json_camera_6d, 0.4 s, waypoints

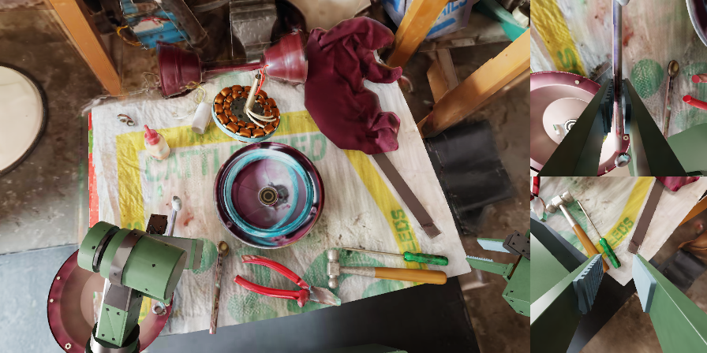R 362 129 622, -37 5 93, 62 -73 29, 33. L -177 131 666, -2 20 98, 99 11 -1, 10. Camera 743, 4 -34 -94
{"right": {"position": [0.362, 0.129, 0.622], "rotation": [-0.689, -0.684, -0.240, 0.621, -0.728, 0.292], "gripper": 0.033}, "left": {"position": [-0.177, 0.131, 0.666], "rotation": [0.107, -0.973, 0.204, 0.994, 0.108, -0.007], "gripper": 0.010}}

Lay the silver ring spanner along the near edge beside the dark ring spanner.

{"right": {"position": [0.365, 0.129, 0.624], "rotation": [-0.692, -0.682, -0.237, 0.619, -0.729, 0.291], "gripper": 0.034}, "left": {"position": [-0.145, 0.157, 0.664], "rotation": [0.111, -0.972, 0.206, 0.994, 0.112, -0.006], "gripper": 0.000}}
